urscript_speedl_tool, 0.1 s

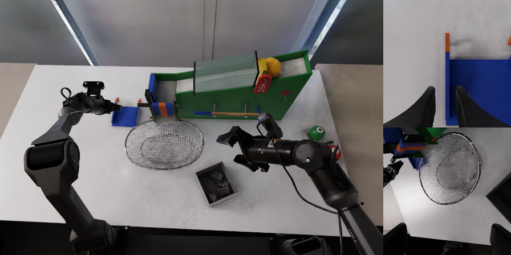R 94 593 237, -63 70 33, 59 71 -39, 82. L -366 790 506, 4 87 50, 100 0 -7, 22. Camera 875, -2 89 46, 100 2 0

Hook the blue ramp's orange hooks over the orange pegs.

speedl(in_tool([0.000, 0.000, 0.000, 0.00, 0.00, 0.00]), a=5) # right
rq_move(43) # right
speedl(in_tool([0.008, 0.011, 0.087, 0.00, 0.00, 0.00]), a=5) # left
rq_move(199) # left
